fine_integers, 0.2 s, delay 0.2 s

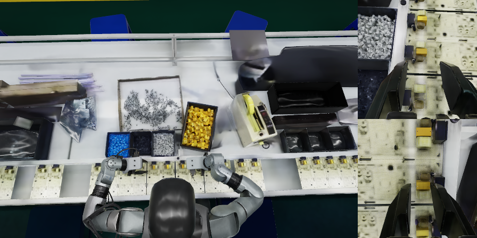R 207 -94 89, -1 35 -94, 100 4 0, 22. L 197 145 111, 2 -75 -66, -100 -4 1, 38. Camera 78 3 1079, 34 -1 -94, 1 -100 1
20740,-9414,8901,-19899,-20630,-3545,2191,19748,14507,11091,17614,-16779,7803,3774

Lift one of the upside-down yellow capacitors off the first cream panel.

20815,-9497,8579,-19955,-20603,-3593,2108,19750,14484,11083,17623,-16779,7812,3727
